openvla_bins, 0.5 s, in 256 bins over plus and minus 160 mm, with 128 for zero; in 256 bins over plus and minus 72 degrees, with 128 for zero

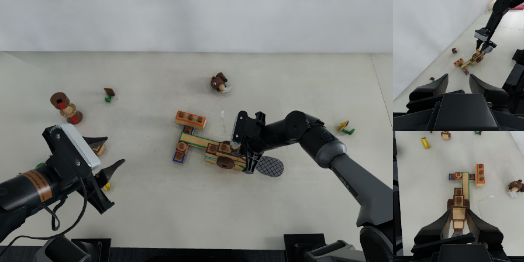R 110 42 751, -48 22 85, 28 -88 39, 31. L -160 41 511, 46 -29 84, 61 79 -6, 45. Camera 849, 0 -42 -91

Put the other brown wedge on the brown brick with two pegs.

128 129 131 127 128 128 0 128 128 128 128 128 128 117
